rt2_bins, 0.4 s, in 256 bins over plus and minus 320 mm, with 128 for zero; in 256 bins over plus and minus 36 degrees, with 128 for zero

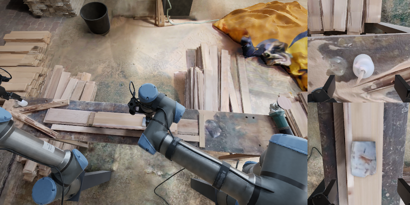R 405 15 202, 0 0 -100, 100 1 0, 87. L 492 956 81, 0 0 -100, -4 -100 0, 87. Camera 154 -26 1013, 38 3 -92, 7 -100 0

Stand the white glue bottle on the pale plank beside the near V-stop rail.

0 128 128 128 128 128 128 0 128 128 119 128 128 128 0
